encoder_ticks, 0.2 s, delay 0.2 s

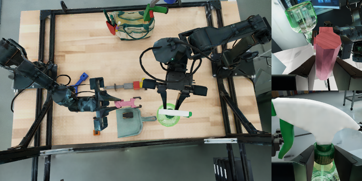R joints 16 96 100 -38 -58 -25, -256 -96 381, -93 19 -30, 22 97 -7, 25. L joints -39 96 40 80 -32 -146, -212 70 312, -10 -94 34, 95 2 33, 20. Camera -319 11 986, 22 -1 -98, -6 -100 -1
2236,3136,3183,1621,1387,1767,25,1600,3143,2503,2962,1687,383,20

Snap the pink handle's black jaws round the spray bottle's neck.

2239,3158,3226,1642,1375,1711,0,1612,3231,2703,2915,1738,162,0
